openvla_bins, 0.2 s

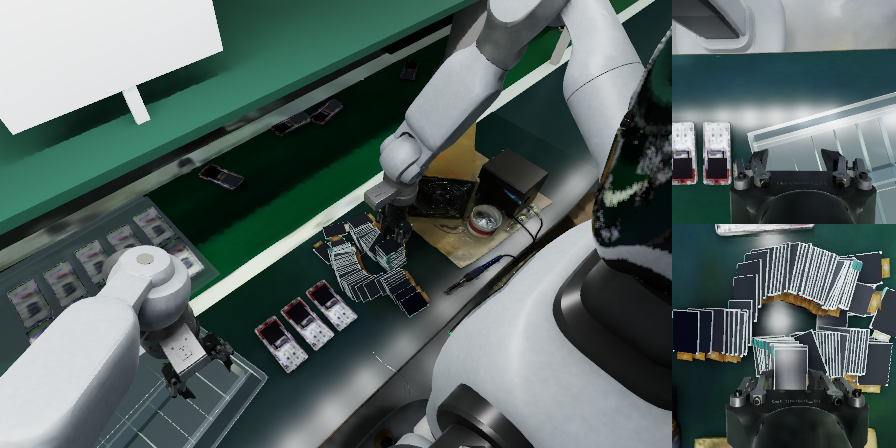R 139 51 1047, 0 62 78, -58 -64 50, 42. L -218 278 715, 6 67 74, -76 52 -40, 67. Camera 901, 0 -62 -79

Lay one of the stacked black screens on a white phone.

128 128 128 128 128 128 100 128 128 128 128 128 128 168
